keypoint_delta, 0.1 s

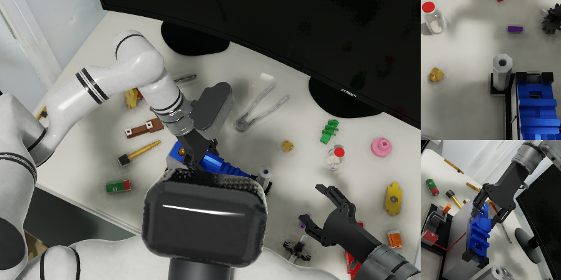R 192 790 237, -54 41 74, 36 -68 64, 62. L -6 862 354, 34 93 -17, -45 0 -89, 44. Camera 981, 0 91 42, 100 0 0

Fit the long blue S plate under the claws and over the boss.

R500500500 L494507503529495535489495456
